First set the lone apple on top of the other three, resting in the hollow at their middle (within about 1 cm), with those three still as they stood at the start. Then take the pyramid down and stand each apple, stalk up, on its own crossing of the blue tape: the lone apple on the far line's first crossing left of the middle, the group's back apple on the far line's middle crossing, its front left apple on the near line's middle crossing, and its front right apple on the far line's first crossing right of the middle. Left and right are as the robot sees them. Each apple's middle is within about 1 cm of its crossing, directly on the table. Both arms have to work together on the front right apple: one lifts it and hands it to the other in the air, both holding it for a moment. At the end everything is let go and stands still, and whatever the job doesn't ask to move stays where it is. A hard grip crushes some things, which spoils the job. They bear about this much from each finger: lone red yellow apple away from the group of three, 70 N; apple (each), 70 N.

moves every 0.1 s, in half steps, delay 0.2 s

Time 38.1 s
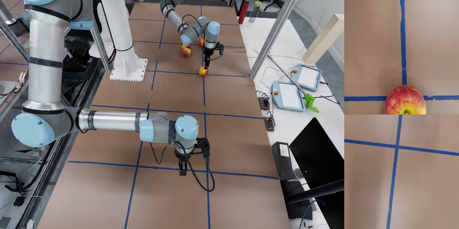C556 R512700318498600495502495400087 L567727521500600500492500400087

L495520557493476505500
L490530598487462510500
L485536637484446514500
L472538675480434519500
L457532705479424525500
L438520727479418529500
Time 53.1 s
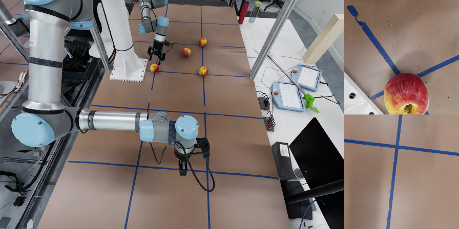C556 R512700318498600495502495400087 L467729528476591466582500443087

L519506510
L576518543502502500500
L655532592504502500500
L737538654506504499500
L709530637
L751520682
L685510640
L716498681500498500500
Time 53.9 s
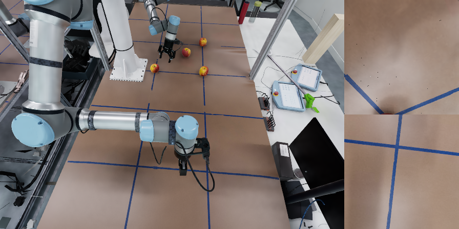C556 R512700318498600495502495400087 L493733544476592468581501442087

L661494641
L681482675496498500500
L676472684494498501500
L637474646
L610476623
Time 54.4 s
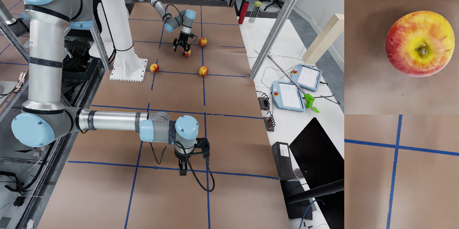C556 R512700318498600495502495400087 L522732568476591468582501442087

L568484580
L540490547
L521496526
L510498513
L505500507
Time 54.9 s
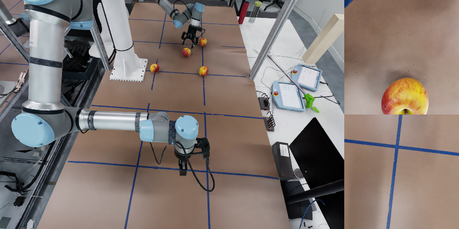C556 R512700318498600495502495400087 L535729583476591466582500442087

L502500504
hold
hold
hold
hold
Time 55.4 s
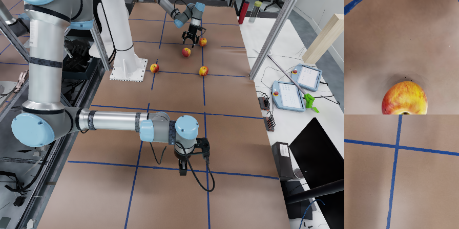C556 R512700318498600495502495400087 L535729584476591466582500442087

L500512498
L500524498
L500536498
L498544496
L498546496
L498548496
L498548496
L497548494
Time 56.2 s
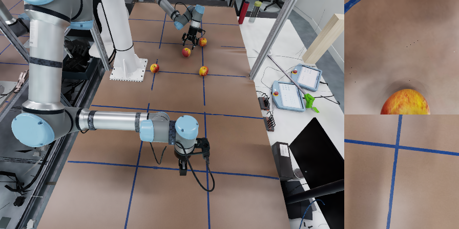C556 R512700318498600495502495400087 L536735584476591466582500443087

L497544494
L497542494
L497534494
L498528496
L500520496500498500460
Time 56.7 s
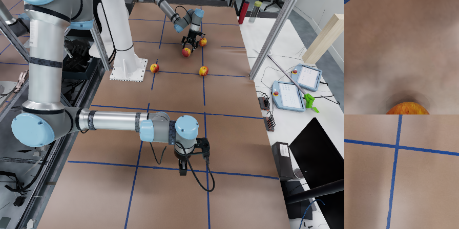C556 R512700318498600495502495400087 L535742584476591466582500443087

L500512496500498500460
L499506494500500500460
L497502494
L497502494498500500460
L497502494500500500460
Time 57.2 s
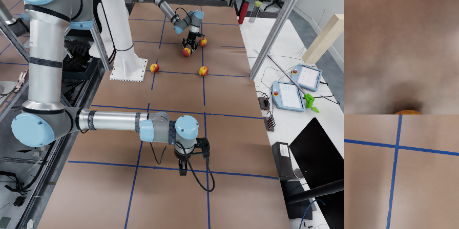C556 R512700318498600495502495400087 L536744584476591466582500443071

L497502494500500500460
L497500494500500500460
L497500494
L498500496
L498500496
L498500496
L498488496
L498476496
L498466496
L498456496
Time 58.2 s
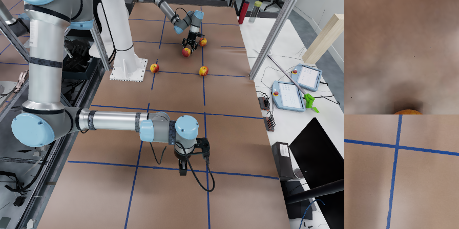C556 R512700318498600495502495400087 L535744584476591466582500443071

L500462498
L500460498
L500458498
L500454498
L500452498
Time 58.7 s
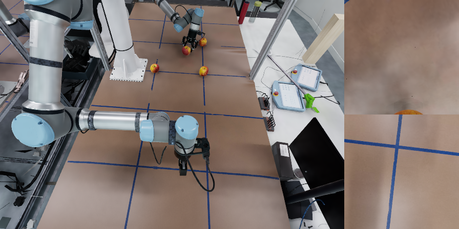C556 R512700318498600495502495400087 L535738584476591466582500443071

L500460498
L500470498
L500482498
L500490500
L500494500
